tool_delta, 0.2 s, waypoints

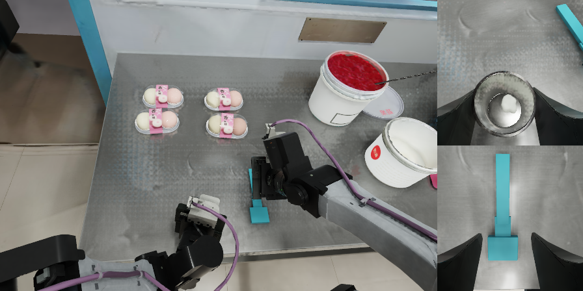R 189 614 299, -4 83 56, 100 -1 9, 56. L 30 649 239, 23 29 93, 97 1 -24, 59. Camera 698, 9 82 57, 99 -11 0

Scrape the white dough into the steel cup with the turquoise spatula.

R505496487501501501500 L496507497497499501481
